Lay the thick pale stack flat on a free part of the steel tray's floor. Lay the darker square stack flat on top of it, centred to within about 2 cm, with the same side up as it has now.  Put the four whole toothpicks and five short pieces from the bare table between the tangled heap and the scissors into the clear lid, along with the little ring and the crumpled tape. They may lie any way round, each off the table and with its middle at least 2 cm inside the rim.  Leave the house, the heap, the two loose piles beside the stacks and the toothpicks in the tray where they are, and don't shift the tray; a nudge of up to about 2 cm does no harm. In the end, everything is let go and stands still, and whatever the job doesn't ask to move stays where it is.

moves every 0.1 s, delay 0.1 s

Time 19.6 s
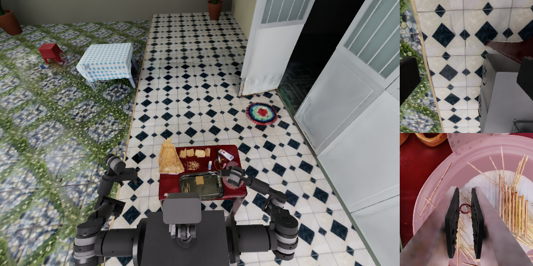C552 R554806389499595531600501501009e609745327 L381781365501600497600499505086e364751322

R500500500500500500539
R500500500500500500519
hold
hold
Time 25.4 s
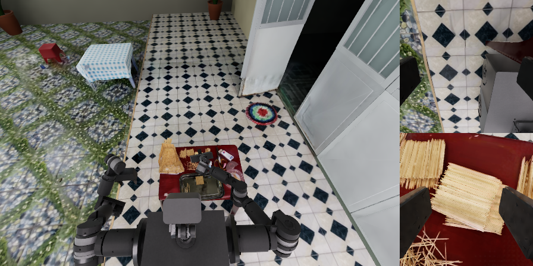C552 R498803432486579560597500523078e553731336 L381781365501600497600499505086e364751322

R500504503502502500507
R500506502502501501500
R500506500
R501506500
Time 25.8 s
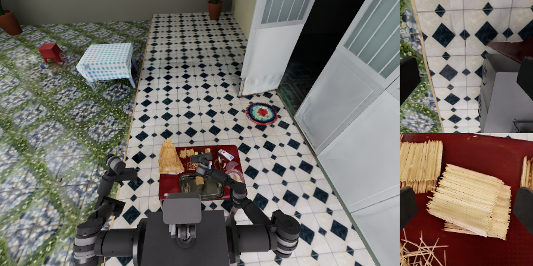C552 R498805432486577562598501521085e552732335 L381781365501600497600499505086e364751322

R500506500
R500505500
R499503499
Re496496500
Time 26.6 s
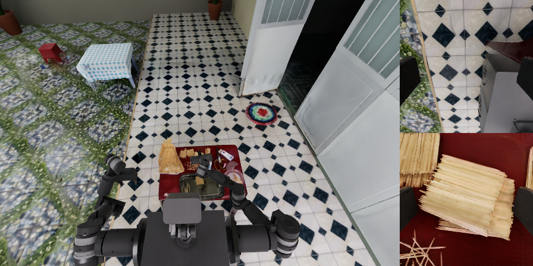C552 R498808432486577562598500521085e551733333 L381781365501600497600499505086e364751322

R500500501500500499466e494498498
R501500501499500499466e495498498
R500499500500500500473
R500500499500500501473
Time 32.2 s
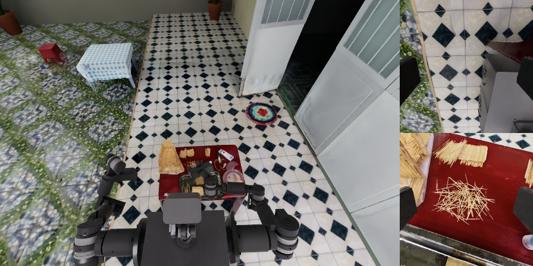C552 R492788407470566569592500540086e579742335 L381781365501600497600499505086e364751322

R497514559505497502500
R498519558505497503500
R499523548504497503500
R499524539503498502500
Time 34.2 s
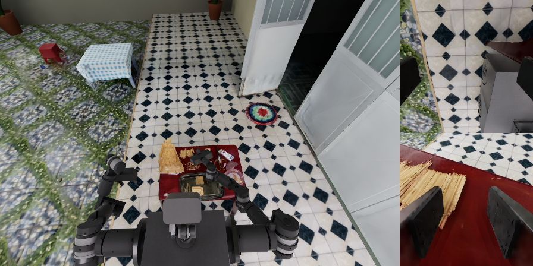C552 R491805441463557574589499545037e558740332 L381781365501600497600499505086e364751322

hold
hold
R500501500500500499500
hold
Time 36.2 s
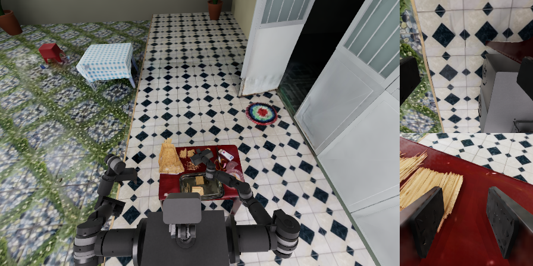C552 R495805438468567568588494547036e561735337 L381781365501600497600499505086e364751322

R500500500500500500500
R499507488496496495500
R506500499
R501496500499500502500
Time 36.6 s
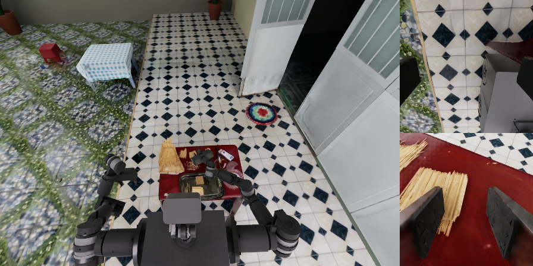C552 R494805438468567568588494547036e563733339 L381781365501600497600499505086e364751322

R501491500498500504500
R502492501498500504500
R501496501498500503500
R501501500
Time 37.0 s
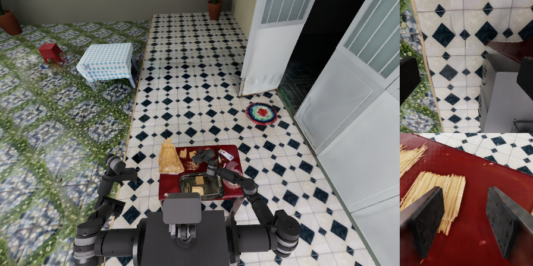C552 R495804438466567566588499547036e566732340 L381781365501600497600499505086e364751322

R500503500e498508495
R500502500e498508495
R499502498
hold
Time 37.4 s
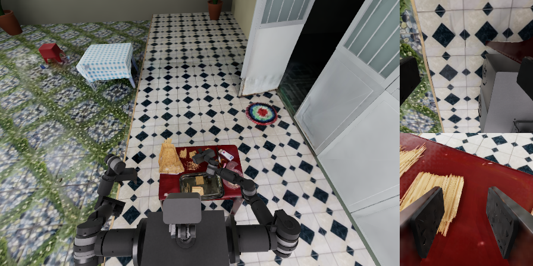C552 R496804438465567565588500547036e566733339 L381781365501600497600499505086e364751322

hold
hold
hold
R495497499501500500540
R490495498501500500540
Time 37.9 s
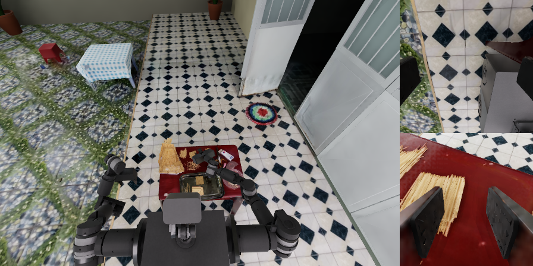C552 R495804438465567566588500547047e565733339 L381781365501600497600499505086e364751322

R481495495501501501521
R473495493502501501500
R479500494
R488505496501500500500
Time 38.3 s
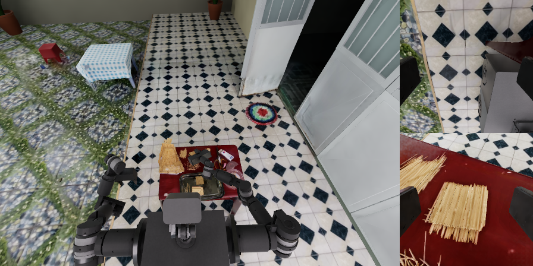C552 R486802436465565567589500546079e560734337 L381781365501600497600499505086e364751322

R496506499
R498505499
R500503500
hold
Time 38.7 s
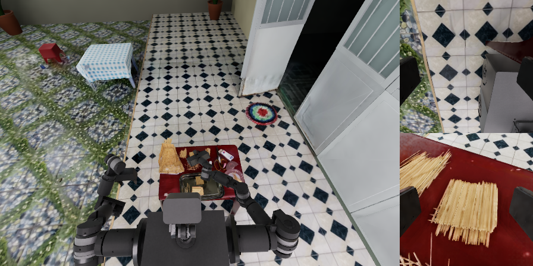C552 R486804436466565568589500545079e557735335 L381781365501600497600499505086e364751322

hold
hold
R499502499500501501500
R497503499501502501500
R498504499
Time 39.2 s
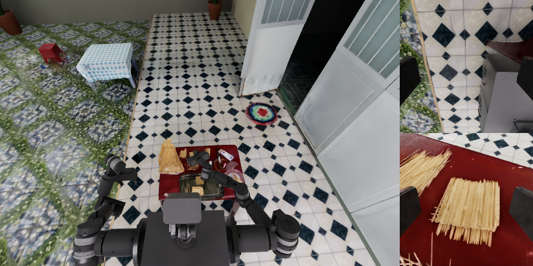C552 R486805435466565568590500544079e556735335 L381781365501600497600499505086e364751322

R499505499
R500505500
R499505500
R499502500
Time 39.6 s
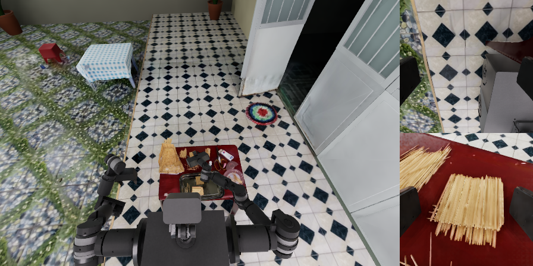C552 R485807435466564569590500544079e553736333 L381781365501600497600499505086e364751322

hold
hold
hold
hold
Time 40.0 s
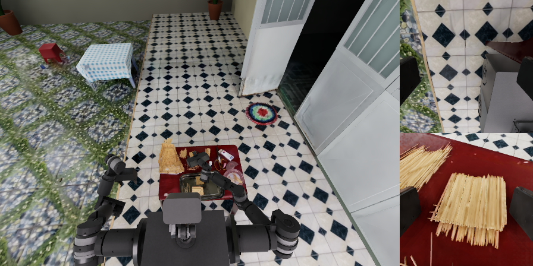C552 R485807435466564569590500544079e552736332 L381781365501600497600499505086e364751322

R500500500500500500464
R500500500500500500464
R501500500500500500482
R500500500500500500482
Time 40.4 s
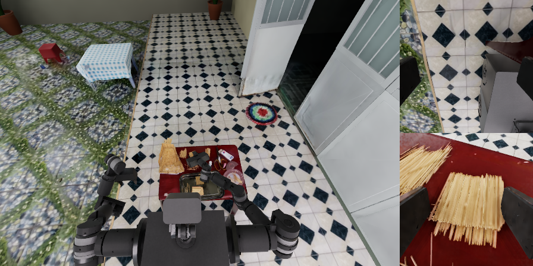C552 R485807435466564569590500544062e552736332 L381781365501600497600499505086e364751322

R500501500500500500482
R501495500
R500489500
R502486501
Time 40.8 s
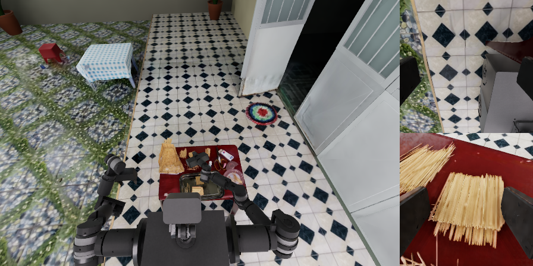C552 R485806434466564568590501544062e554736333 L381781365501600497600499505086e364751322

R501487501
R501492502
R500498500
hold
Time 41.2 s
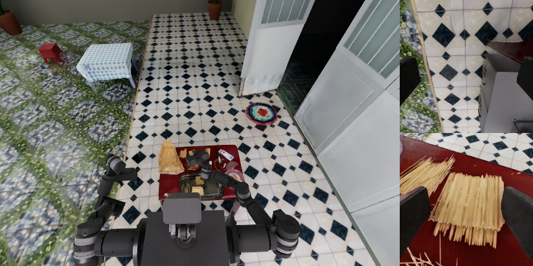C552 R485802435466564569590500544062e558734336 L381781365501600497600499505086e364751322

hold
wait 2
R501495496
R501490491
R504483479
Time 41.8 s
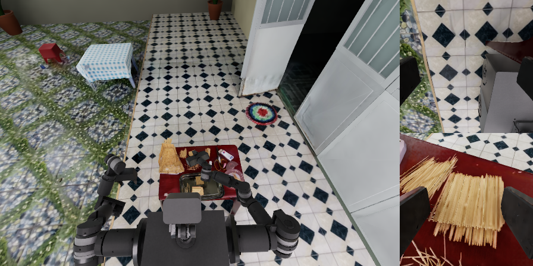C552 R485801433466564568590501544062e561735337 L381781365501600497600499505086e364751322

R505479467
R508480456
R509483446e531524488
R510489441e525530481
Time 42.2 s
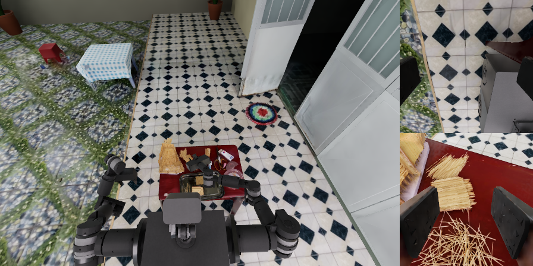C552 R486792417466564569590500544045e574737339 L381781365501600497600499505086e364751322

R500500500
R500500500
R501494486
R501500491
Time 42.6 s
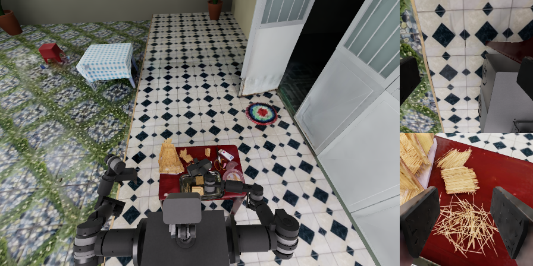C552 R488790409466564569590500544044e578742335 L381781365501600497600499505086e364751322

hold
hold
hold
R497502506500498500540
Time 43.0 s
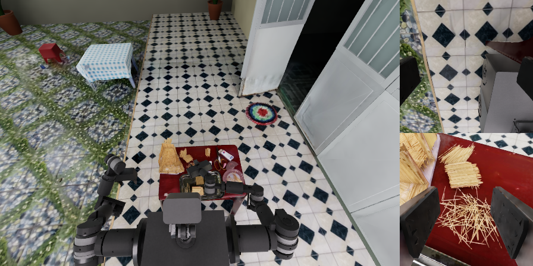C552 R488790407466564569590500544044e579743335 L381781365501600497600499505086e364751322

R494504512500496500540
R486507527500492500519
R479510539500488500500
R479515541501488501500e471489504
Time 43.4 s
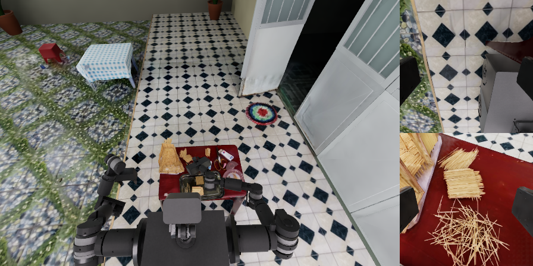C552 R484793416460564565585500552084e575740337 L381781365501600497600499505086e364751322

R479519537501488501500e459489499
R485519522499493501500
R491511512500497502500
R495509504
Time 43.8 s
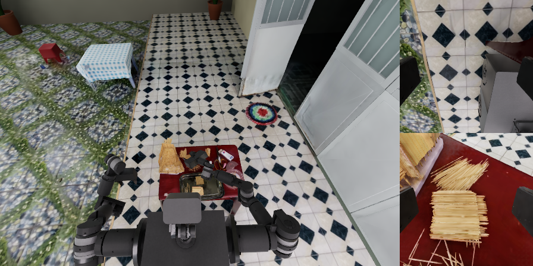C552 R477801429451564560577499564084e562735337 L381781365501600497600499505086e364751322

R497506501
R499503499
hold
hold
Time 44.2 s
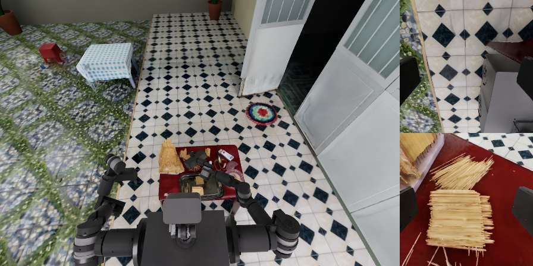C552 R476802429450563559577500564084e559735336 L381781365501600497600499505086e364751322

hold
hold
R498505500499500501500
R498509500499500502500
R497508499
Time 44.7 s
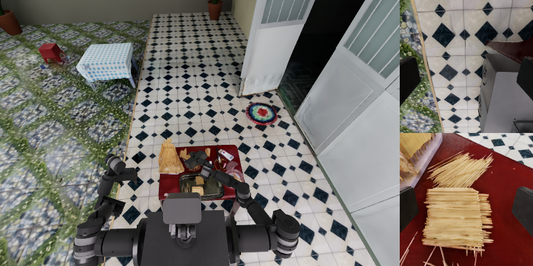C552 R476804430450563559577501564084e558735336 L381781365501600497600499505086e364751322

R499508499499500502500
R499506499
R499505500e495493503
R499503500e498492504
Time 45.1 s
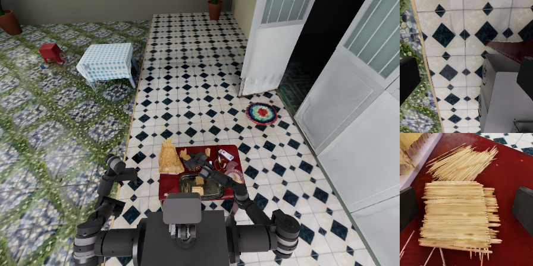C552 R476807429448562558576503564084e555735334 L381781365501600497600499505086e364751322

R502501500
R501500500
hold
hold
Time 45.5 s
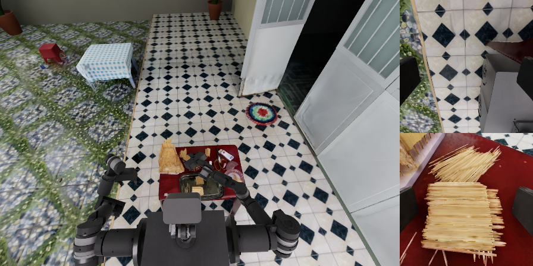C552 R475807429448562558576503565084e555733335 L381781365501600497600499505086e364751322

hold
R500501499
R500502499
hold
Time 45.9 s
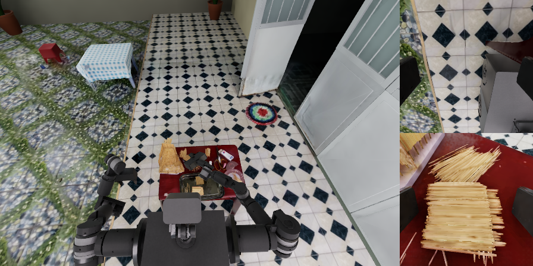C552 R475807429448562559576503565084e554733335 L381781365501600497600499505086e364751322

hold
hold
hold
R501501500499501500478
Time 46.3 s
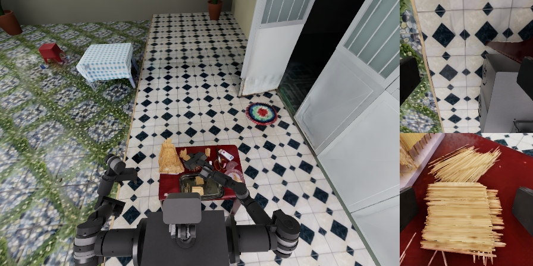C552 R475807429448562559576502565084e554733335 L381781365501600497600499505086e364751322

R501501500499501500478
R500501499500501500491
hold
hold
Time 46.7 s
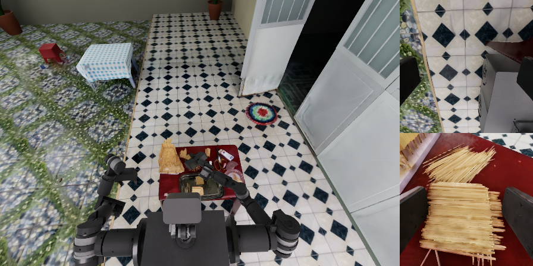C552 R476807430449562559577502564064e554734335 L381781365501600497600499505086e364751322

hold
hold
R500494499499500499500
R500488500
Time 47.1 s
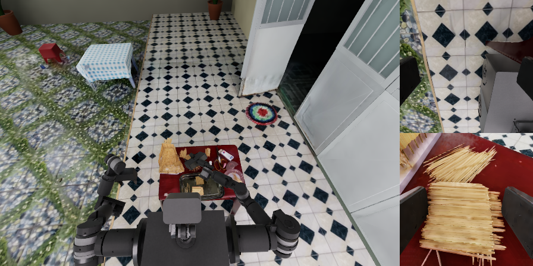C552 R476807429449563559577502564064e555734335 L381781365501600497600499505086e364751322

R500485501500499497500
R501485501500500496500
R500491501
R501497501
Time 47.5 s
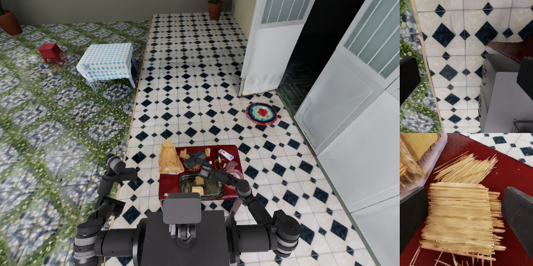C552 R475802429451565558577500564064e558731338 L381781365501600497600499505086e364751322

hold
hold
hold
hold
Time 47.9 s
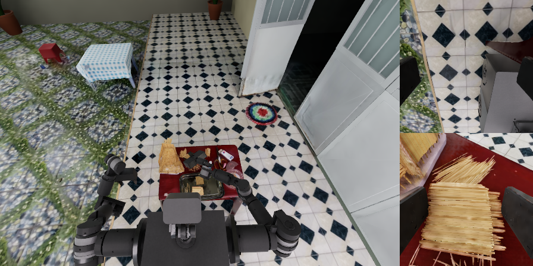C552 R476802429451565558577500564064e560731338 L381781365501600497600499505086e364751322

R501495495
R502490491
R507483477
R510479463
R515481453e546526490
